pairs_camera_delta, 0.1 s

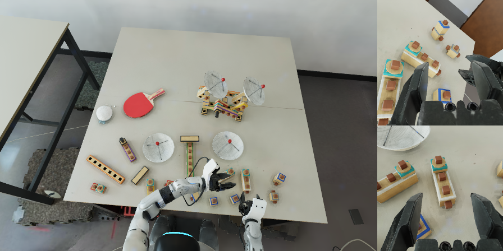R 261 297 922, 17 -61 77, 98 21 -5, 56. L 176 229 908, 96 -4 29, 28 43 -86, 51. Camera 1050, 1 -47 -88

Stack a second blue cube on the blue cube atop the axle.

R: position x=-36 y=+12 z=-5 rotation rx=+2.3 ry=-1.7 rz=-4.5 grip=+1 | L: position x=+0 y=+0 z=+0 rotation rx=+0.0 ry=-0.1 rz=+0.0 grip=+1
